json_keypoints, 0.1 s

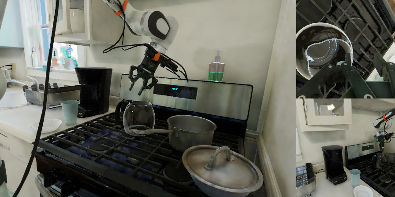R 520 -66 266, -35 31 -88, -61 64 47, 43. Camera -85 -459 389, 86 46 -21, 48 -87 4
{"arm": {"points": [562.7, -102.7, 371.6, 539.7, -86.2, 250.7, 500.7, -45.8, 280.3]}}

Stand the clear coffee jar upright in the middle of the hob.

{"arm": {"points": [582.2, -106.6, 371.7, 557.1, -85.7, 251.9, 516.4, -48.1, 284.1]}}
